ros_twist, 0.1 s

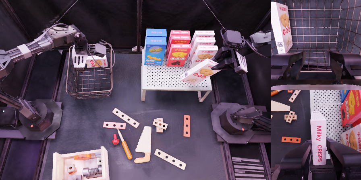R 135 -289 324, 0 64 -77, 100 0 0, 20. L 218 259 169, -1 2 -100, -100 -9 1, 38. Camera -293 8 957, 44 0 -90, 2 -100 1

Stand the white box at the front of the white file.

right_twist: {linear: {x: 0.058, y: -0.005, z: -0.015}, angular: {x: -0.73, y: 0.01, z: 0.03}}
right_gripper: {position: 0.000}
left_twist: {linear: {x: -0.001, y: 0.003, z: -0.004}, angular: {x: 0.01, y: 0.02, z: -0.05}}
left_gripper: {position: 0.040}
